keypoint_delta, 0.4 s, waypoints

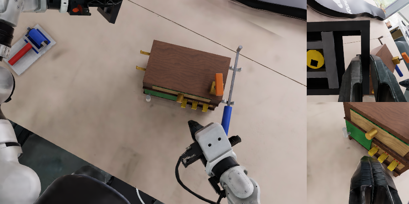R 80 719 91, -44 49 75, 86 0 51, 0. L -75 641 332, 92 38 14, 38 -69 -61, 10. Camera 832, 0 98 19, 100 0 0

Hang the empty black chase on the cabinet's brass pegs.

R500499500499502500499502500 L493547481507469489521463467
